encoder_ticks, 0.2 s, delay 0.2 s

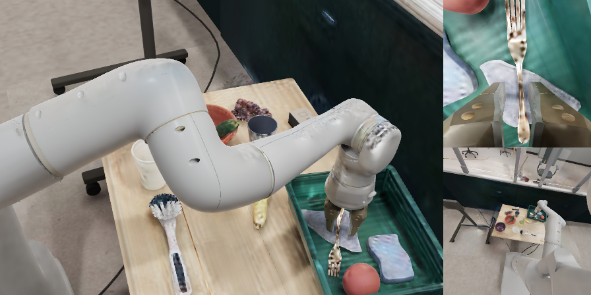R joints -3 70 36 38 -31 78 -33, 727 -210 42, 0 0 -100, -80 60 0, 27. Camera 231 -831 971, 25 69 -68, 94 -34 0
2008,2844,2452,2483,1690,2934,1670,27

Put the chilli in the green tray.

2008,2823,2453,2482,1698,2954,1670,27
